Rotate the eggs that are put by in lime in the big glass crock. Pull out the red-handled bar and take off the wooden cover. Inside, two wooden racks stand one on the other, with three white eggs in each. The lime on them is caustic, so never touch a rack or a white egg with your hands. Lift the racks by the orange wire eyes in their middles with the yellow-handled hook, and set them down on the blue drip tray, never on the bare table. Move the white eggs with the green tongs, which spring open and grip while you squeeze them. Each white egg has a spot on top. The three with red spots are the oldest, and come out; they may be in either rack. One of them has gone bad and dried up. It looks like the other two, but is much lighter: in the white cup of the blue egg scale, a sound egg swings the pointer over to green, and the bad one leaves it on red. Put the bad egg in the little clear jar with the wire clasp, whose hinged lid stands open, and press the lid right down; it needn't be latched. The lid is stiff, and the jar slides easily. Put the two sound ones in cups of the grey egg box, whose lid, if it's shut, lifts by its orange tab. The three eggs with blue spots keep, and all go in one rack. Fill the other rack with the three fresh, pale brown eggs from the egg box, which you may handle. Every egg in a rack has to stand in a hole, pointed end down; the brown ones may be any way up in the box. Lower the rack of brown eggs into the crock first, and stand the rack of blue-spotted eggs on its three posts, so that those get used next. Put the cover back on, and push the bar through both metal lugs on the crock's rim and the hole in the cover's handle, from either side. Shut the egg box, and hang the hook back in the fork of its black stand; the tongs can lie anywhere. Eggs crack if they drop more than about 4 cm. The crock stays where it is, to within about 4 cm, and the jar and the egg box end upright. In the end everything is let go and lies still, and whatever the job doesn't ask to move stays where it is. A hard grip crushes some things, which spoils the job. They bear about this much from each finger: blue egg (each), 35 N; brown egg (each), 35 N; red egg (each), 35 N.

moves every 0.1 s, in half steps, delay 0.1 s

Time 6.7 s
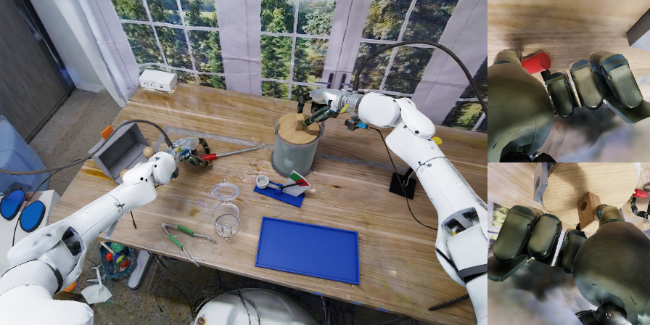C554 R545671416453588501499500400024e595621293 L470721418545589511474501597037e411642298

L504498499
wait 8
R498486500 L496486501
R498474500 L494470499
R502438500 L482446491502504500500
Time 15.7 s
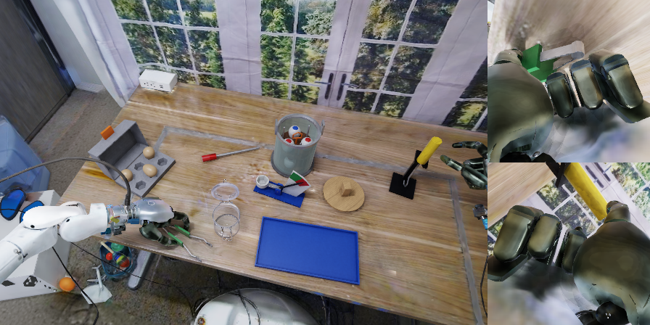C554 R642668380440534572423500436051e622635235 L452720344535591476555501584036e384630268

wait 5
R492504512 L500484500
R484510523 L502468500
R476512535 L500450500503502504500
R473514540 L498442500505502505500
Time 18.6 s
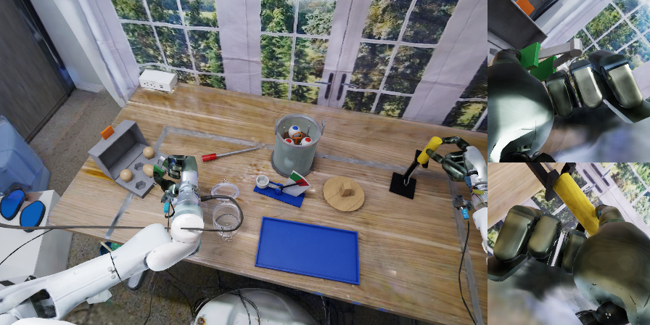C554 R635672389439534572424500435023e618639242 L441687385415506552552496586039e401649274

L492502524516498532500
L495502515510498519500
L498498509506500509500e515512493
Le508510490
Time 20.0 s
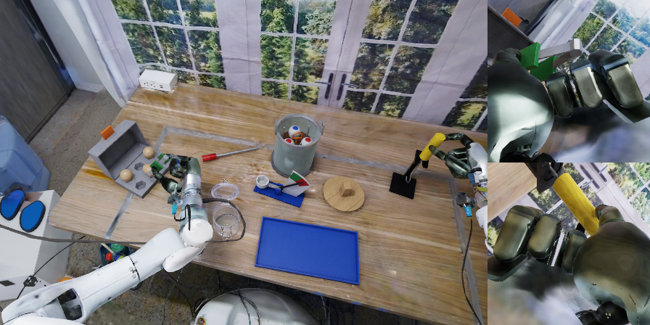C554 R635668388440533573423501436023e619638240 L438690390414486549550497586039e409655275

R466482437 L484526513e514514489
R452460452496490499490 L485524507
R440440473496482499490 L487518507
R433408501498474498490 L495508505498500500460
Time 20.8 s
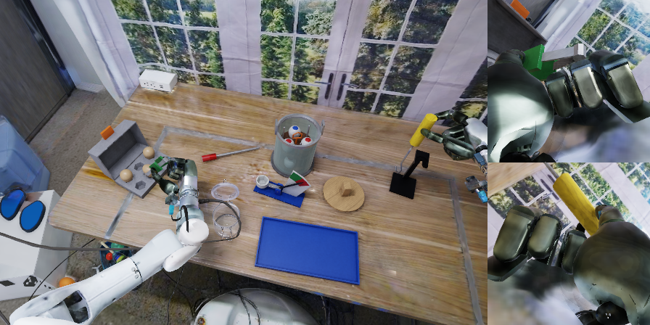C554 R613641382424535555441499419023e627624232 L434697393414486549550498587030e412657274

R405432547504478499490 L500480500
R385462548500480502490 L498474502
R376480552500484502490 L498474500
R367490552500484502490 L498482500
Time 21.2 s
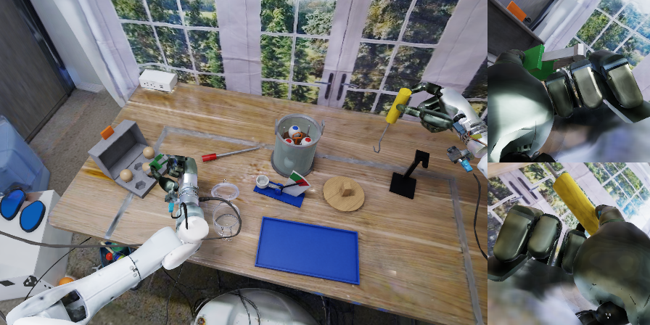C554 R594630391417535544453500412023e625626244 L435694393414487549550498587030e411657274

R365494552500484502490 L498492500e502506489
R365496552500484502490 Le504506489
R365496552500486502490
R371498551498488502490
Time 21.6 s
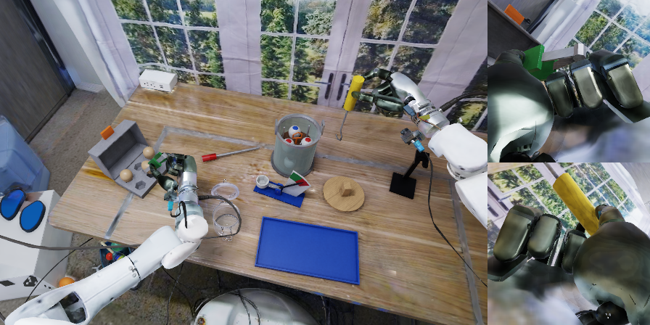C554 R568629402413534536462501408023e618632258 L434693394414486549550498587030e411657273

R377498548498488502490
R411498535500492500490
R441498521500494500490
R474502511
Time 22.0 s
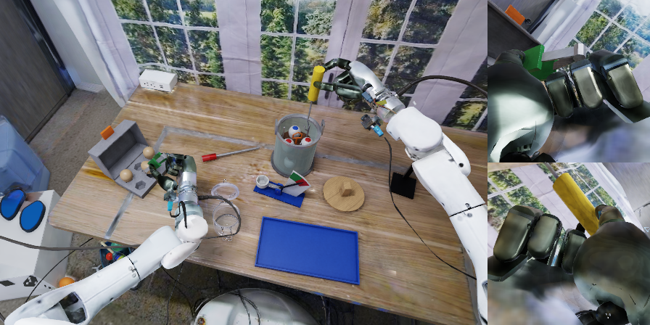C554 R548629410411534531468501405023e610634270 L434693393414486549550498587030e411657273

R489504504
R496506499
R498506498
R498508498
R498508498
R496506499
R495506497
R495506497
R495506497
R498506498
R498506498
R498506498
R498506498
R498506498
R498504498
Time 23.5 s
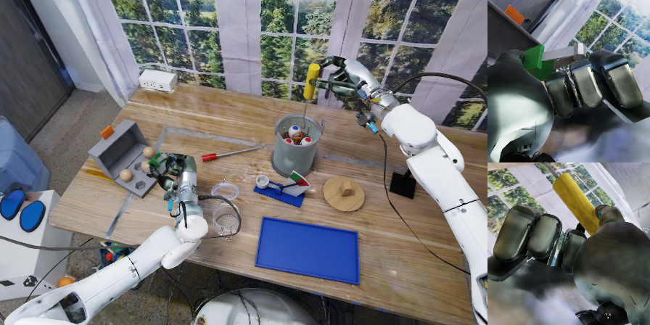C554 R546628411411534530468501405023e609633272 L434693393414486549550498587030e411657273

hold
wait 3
R500510498 L498498502497498494490
R499520496498500502490 L496494503494498489490
R499536496 L494486509488496480490
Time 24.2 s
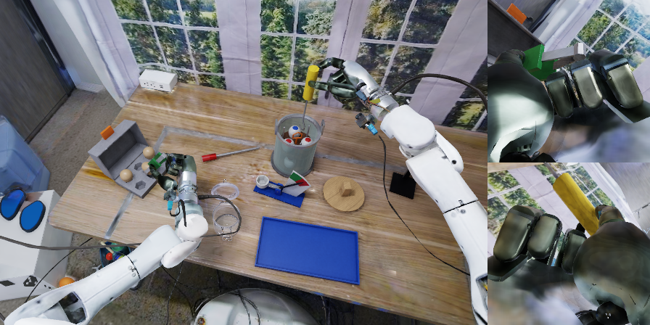C554 R546629411411534530468500405023e609634272 L434693393414488549549499587030e411657273

R500546498 L488480512483494473490
R498548498 L481470518482496469490
R500544500 L474470521483498467490
R500528500 L465472521483498465490
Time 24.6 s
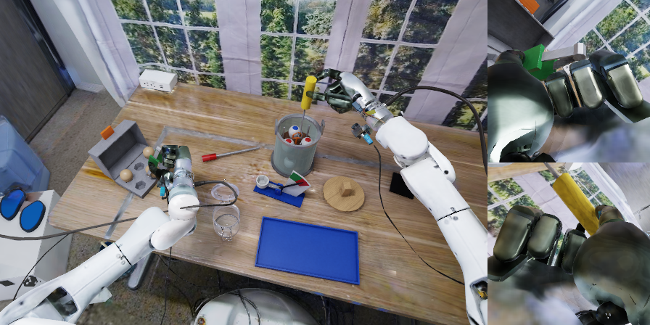C554 R545637410411534530468499405022e607636271 L433692395412512547547501588030e407655274

R500518500 L463476519483498465490
R500506508 L457476522485496466490
R499502515 L457482522485496464490
R498498521 L455488521483498465490
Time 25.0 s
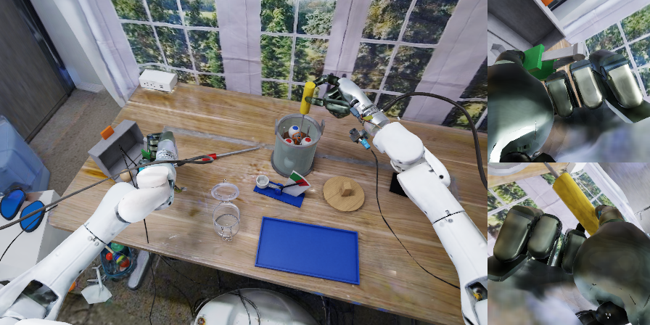C554 R545642411411534529468499405022e606638271 L428690398421545542548501588030e401649275

R498494523 L449490522483496467490
R498494521 L449494522483496467490
R499492518 L454494523483496465490
R498494511 L454498523481496465490
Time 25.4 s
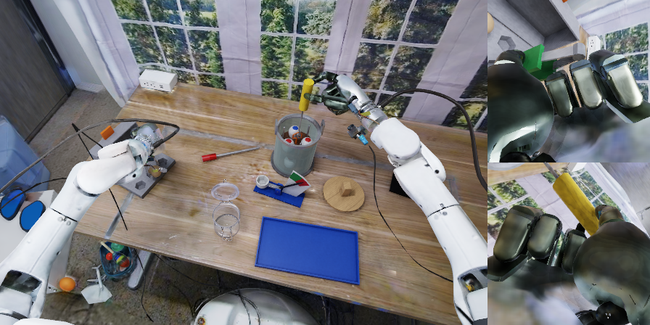C554 R545642415411534529468499405022e604637274 L422691401437570534548501588030e398644277

R499494506 L454500525481496465490
R498496502 L458502524483496467490
R500494502 L461504522486496468490
R500494500 L472502515490496478490
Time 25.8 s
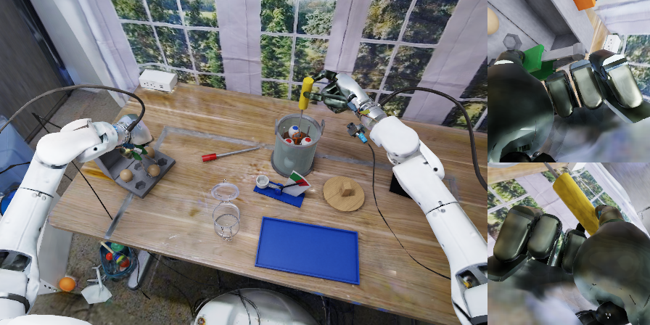C554 R545642416411534529468499405022e603637276 L416693404457587523548501588030e397639284

R500494500 L478500512493496487490
R500496502 L493498507497500493490
L496498503
R500496502 L498496502
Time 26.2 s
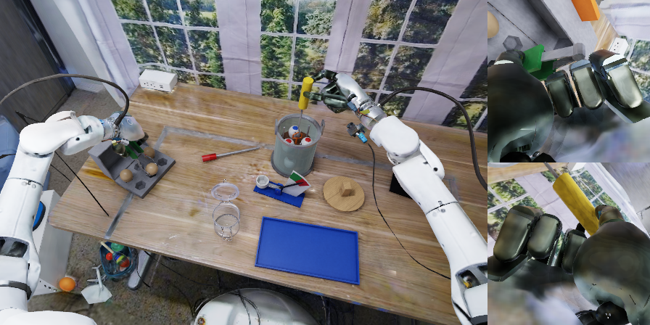C554 R545642416411534529468499405022e603636276 L413693406464592518547501588030e397636288

R498494500
R500494500
R500496500
hold
hold
R500496502
R500496502
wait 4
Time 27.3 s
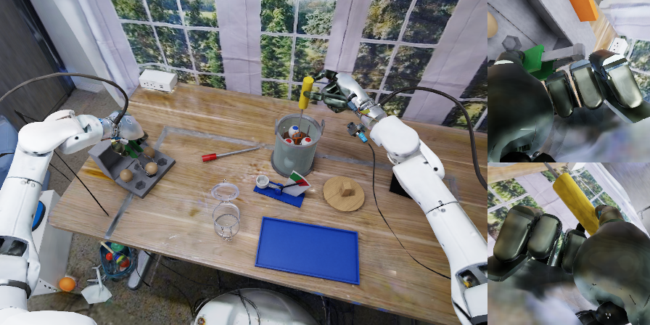C554 R545642416411533530468499405022e603636276 L412693406464592518547501588030e397635288

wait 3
R500492500 L500508500
R500482500 L500514500502500498490
R502476500 L498518498
R504472499 L497522496
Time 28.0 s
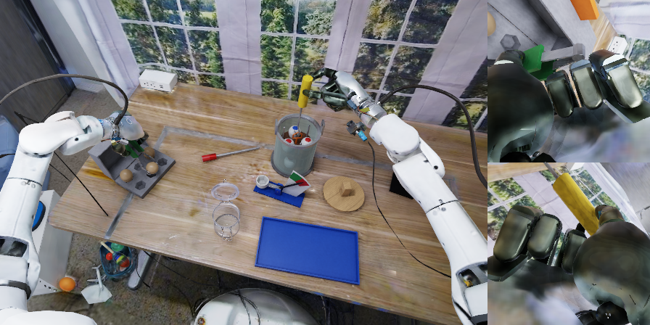C554 R544640416410533529469499405022e603636276 L413694407465592519547499588030e397636288

R504458499502498500490 L499516496500500500516
R502438500 L503510495500500500516
R505418503 L504508497498500500513
R504408501 L502504500
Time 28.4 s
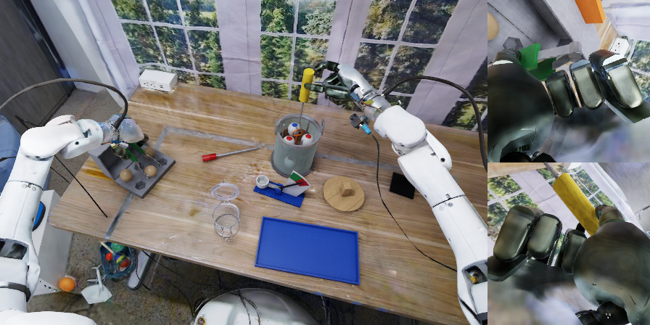C554 R544633416410534528470499405022e605633277 L412696406465592519547499588040e397636287

R504408501
R504408501 L502504498
R504404499502498500490 L504504497
R502398498502494500490 L502504498
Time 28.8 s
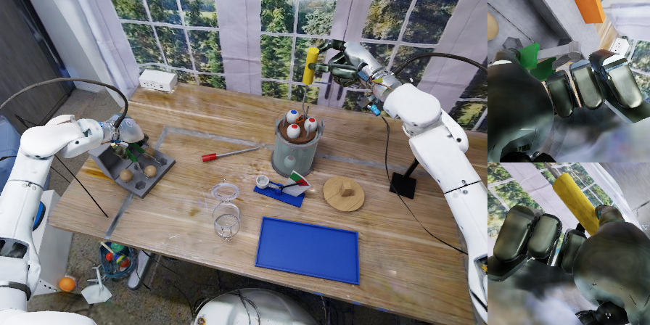C554 R544618416410534528470498405022e608628278 L412696406465592519547500588041e397636288

R500420467504490501490 L504504497
R496446438504486501490 L504504497
R492482414502486500490 L504502497
R489496402500486500490 L504502499
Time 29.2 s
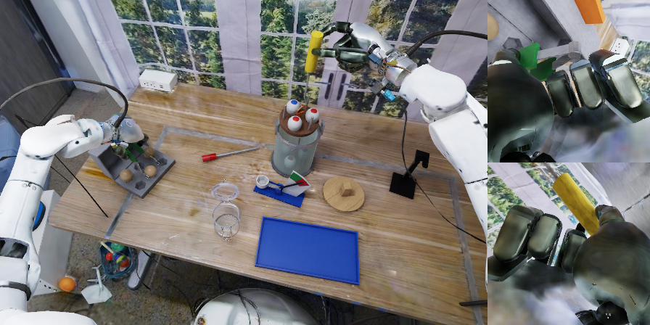C554 R543605407408533520479500402022e612624276 L412696406465592519547500588041e397636288

R486500397500484498490 L504504499
R489500398500484498490 L504504499
R489500398502486500490 L502504498
R489500398502486500490 L502502498
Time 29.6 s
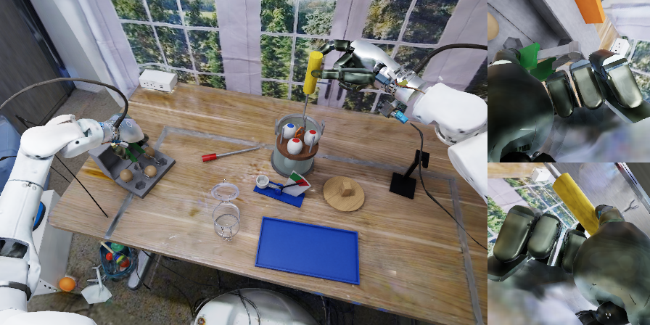C554 R539604386406533509490499400022e619625264 L412696406465592519547500588041e397636288

R486502397500484500490 L502504500
R487500399502484498490 L502504500
R487502399502486498490
R486502397500486500490 L504502497
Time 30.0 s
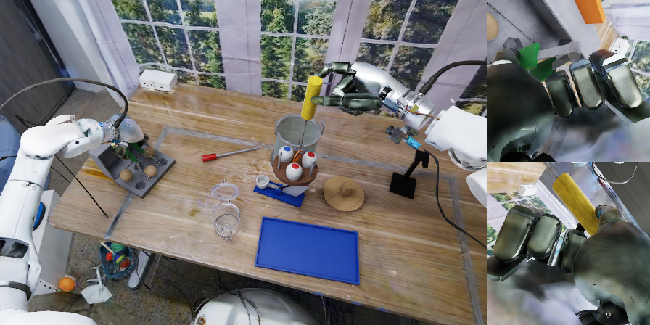C554 R536604366406533498502500400022e624624251 L412696406465592519547500588041e397636288

R487508401500484500490 L504502497
R488516407500484498490
R489530423500484498490
R490542435500484498490e497518462 L502504498
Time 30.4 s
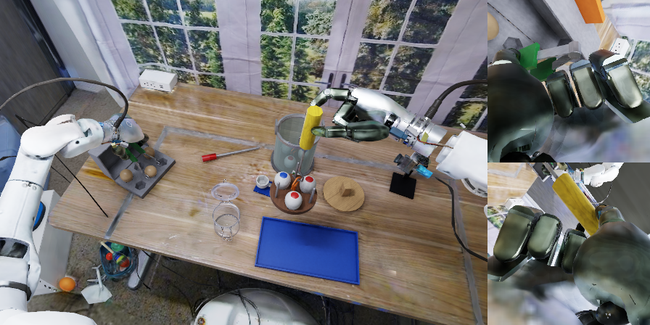C554 R533605348406533489512500401022e628621240 L412696406465592519547500588041e397636288

R493558454498486500490e487536476
R496566466498486502490
R499582482498484502490
R499596492498484502490
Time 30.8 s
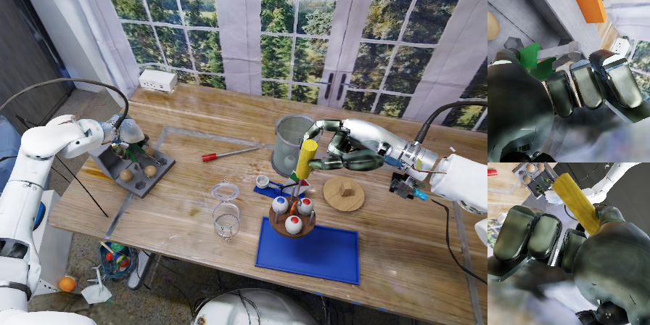C554 R532616338409535478523500403022e626626235 L412696406465592519547500588041e397636288

R498598502499486504490
R499596504499486504490
R499592504498486502490
R499588504498486502490
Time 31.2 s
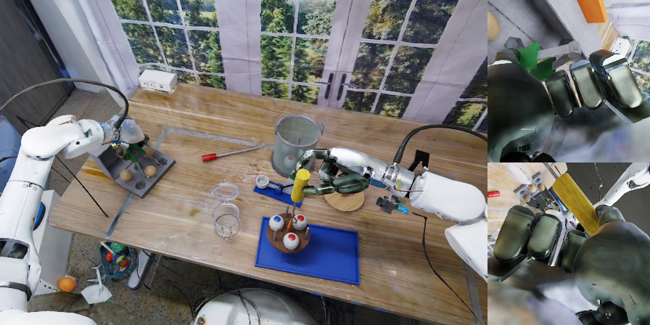C554 R532639336412535467536500407022e620637240 L412696406465592519547500588041e397636288

R499558504499490504490
R499534506499496504490
R499510504
hold
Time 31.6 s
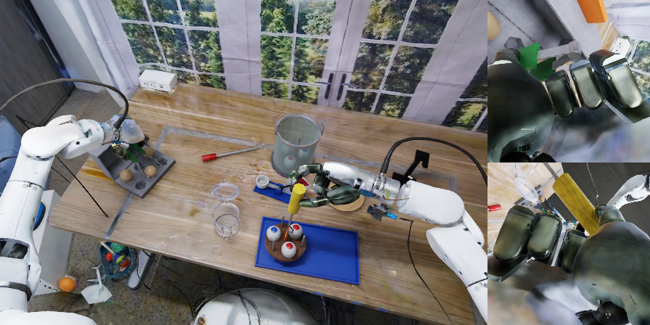C554 R531651337414534461541500409022e615643244 L412696406465592519547500588041e397636288

R500494502
R500494502
R500496500
R500496500
R500496500
R500496500
R500496500
R500496500
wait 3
R500500502500504500490 L498486498
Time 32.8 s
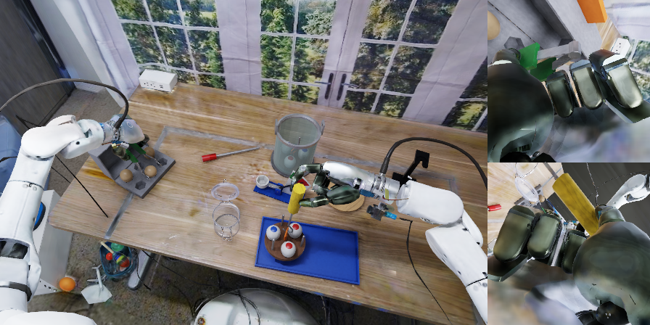C554 R532651337414533461541500409022e615643244 L412696406465592519547500588041e397636288

R500502502500510500490 L494474499
R503508504498522498490 L499442494502502502500
R502514502496530499490 L502416489
R504516497496532499490 L514404459511514506500
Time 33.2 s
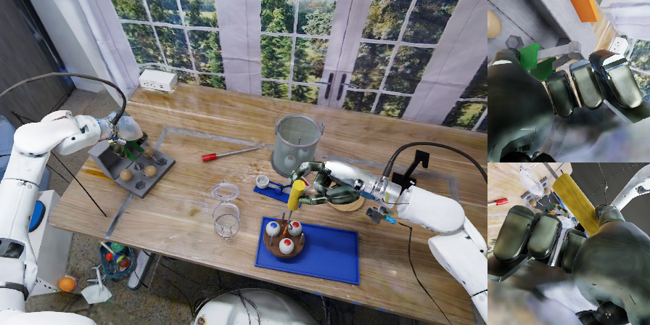C554 R532650339410533472530500405022e616643238 L413689404466592518548500588041e395635286

R503518495496532499490 L520410425516526509500
R501526494496524499490 L524420402516530511500
R498536490496514499490 L522422400519530513500e455484405
R499536492498508498490 L533430404519530513500e467492411
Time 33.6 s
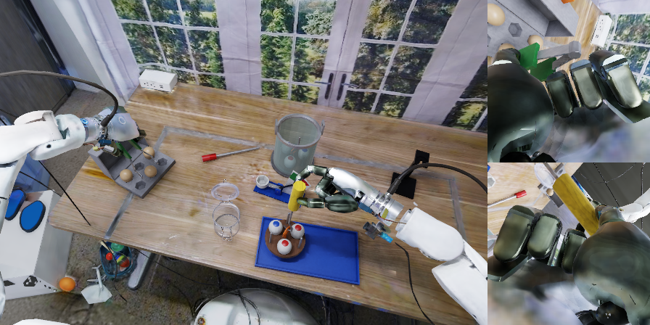C554 R532653339406532489511499401022e618640227 L418671390466587535562493578041e388633273

R499528492 L543440406517528513500
R499522494 L564458410516530511500
R499524496 L578468416518530509500
R499520496 L593484421518530509500
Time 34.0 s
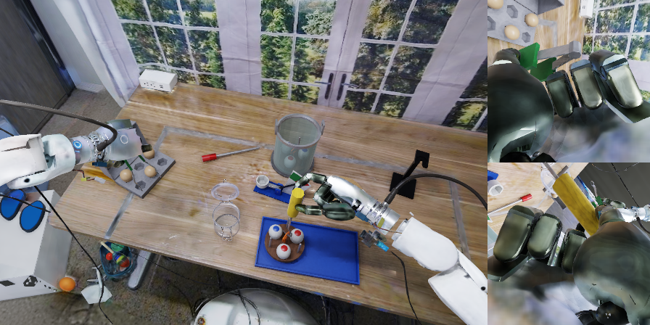C554 R532658338406533492508498400022e618641225 L427661374468580550576490564041e385634260

R499518496 L603494423518530511500e506518444
R505514493 L612502428518530511500e502510449
R510510488 L612508428516530509500
R515508485 L617518441514532510500
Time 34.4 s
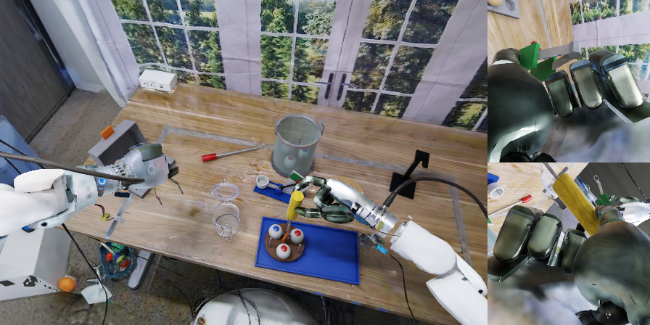C554 R532660337406532492508499400022e617642224 L449659358475569568589489543041e387640249

R517508484 L620526455516532509500
R513508485 L625538472516532507500
R513508485 L631548481514534508500e503502526
R508508490 L626552490514532508500e496492545
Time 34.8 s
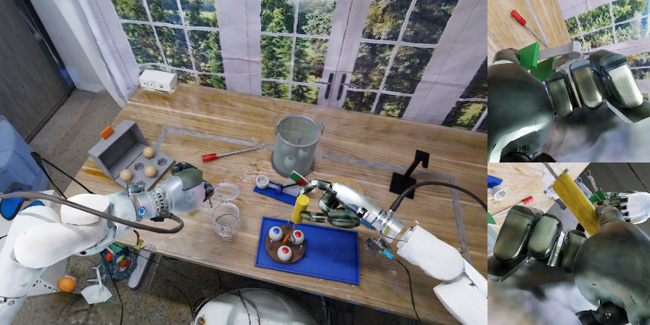C554 R535660335406532492508499400022e618640221 L471664353486558580597492523041e390644248

R503508495 L621554495512532508500
R502506500 L588546493505524505500
R502506500 L557530497503514504500
R502506500 L525512501502506502500
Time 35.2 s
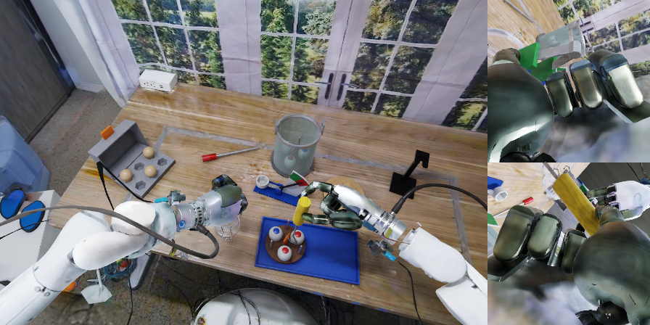C554 R535660334406532492508498400022e619640221 L491673352498551586600496505041e390643256

R502506500 L508504500
R502506500
R500506498
R500504498
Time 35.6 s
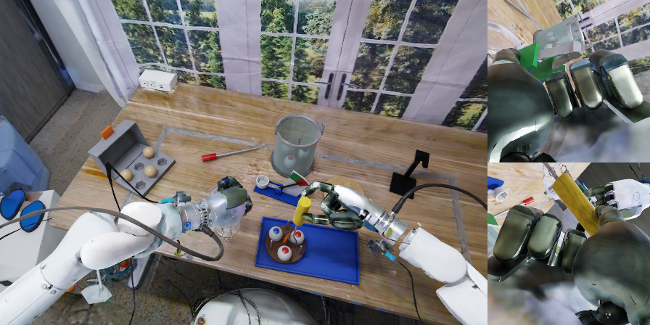C554 R536660334406532492508498400022e619639221 L493674352500550587600496503041e391644258

hold
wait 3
R500486500 L500480500500504500500
R500470502 L500462500500506500500
R503436516 L532454486502512502500
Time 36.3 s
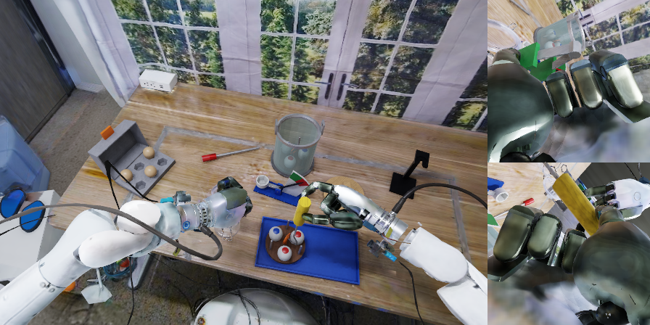C554 R536660334406533491508498400022e619639220 L493674352501551586600496502041e390643258

R504412530500504500490 L566460463504518501500
R507398558502510498490 L599476440502524500500
R511398577504512497490 L613488430500526500500
R514408593504512497490 L622492424500526498500e551528566
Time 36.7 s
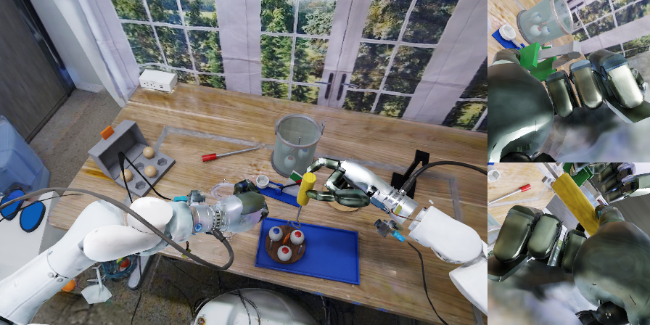C554 R536645340405532494504496400022e623633223 L503668346509551586600497491041e393644266

R514420603504512499490 L623494421502526498500e561532566
R514444613504514501490 L592528440500526500500
R515464621502514502490 L561558458500524500500
R514480628502512502490 L525568479498516500500
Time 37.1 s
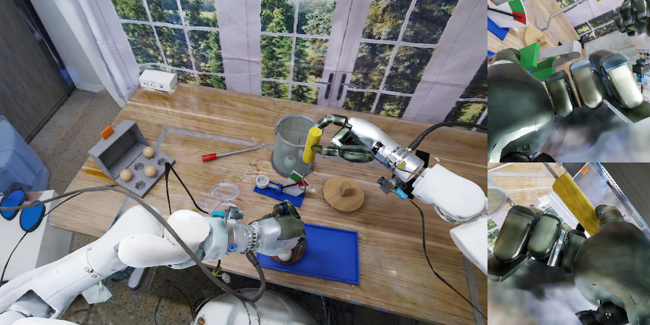C554 R541631363406533505493497400022e621634239 L526670332526550583596497472041e402649277

R513484630502512500490 L507560482496512501500
R513488632500514502490 L499534492
R513488632500512502490 L499514494
R512492626500512502490
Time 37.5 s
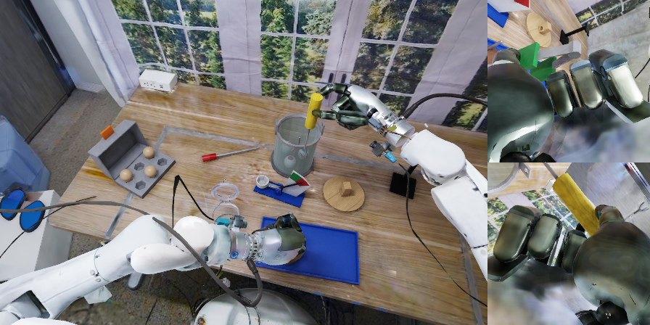C554 R545630389407534515483497401022e614637258 L528679330531550581594497466041e400648275

R511490620500512502490
R504488587502508502490
R501488557
R499494527
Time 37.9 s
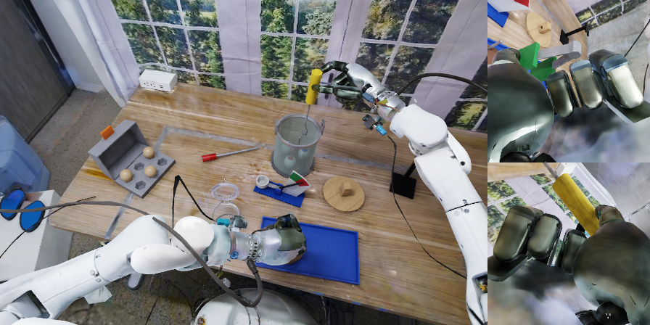C554 R547630408408533521476497403022e607635272 L528679330531550581594497466041e400648275

R496496509
R494498501
R496500501
hold
R496498499
R496498499
R496498499
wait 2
R498512500 L500512500
R498526500 L502524500
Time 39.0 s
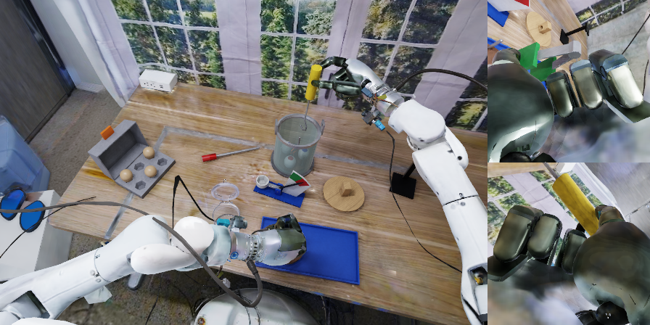C554 R547629411408533522476498403022e605634275 L528679330531551580594497466041e400648275

R496552499 L500542498498498498500
R496572499 L499552496
R495584497 L499552492
R498586498496502501490 L500546490
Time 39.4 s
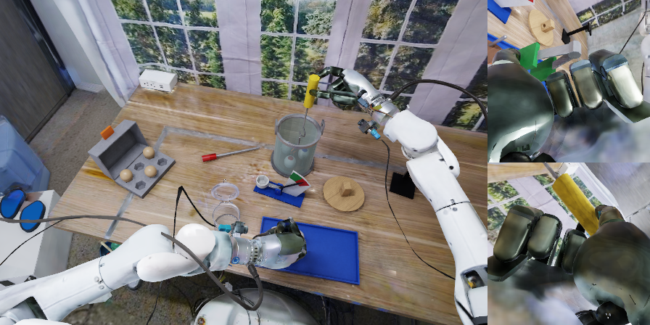C554 R547639411408533522476499403022e603637275 L529686330531550581594495466041e400649272

R498578498 L501534494
R495572497 L501528494
R496562499 L500514498500500500460
R496554499 L500504500500500500460
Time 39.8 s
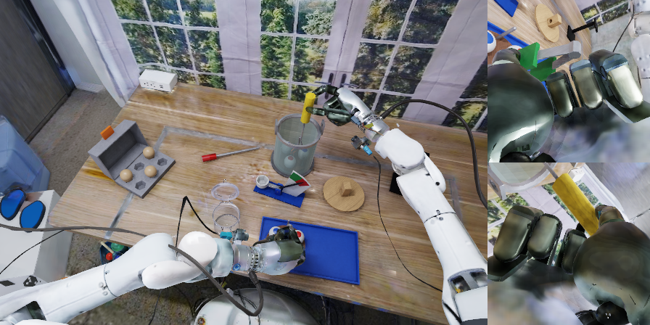C554 R547653411408533522476498403022e600640275 L529692329531551580594495466036e400649271

R498536500 L498500500500500500472
R498524500 L498498502500500502472
R495512505 L498490502500500502472
R490504512 L500478502
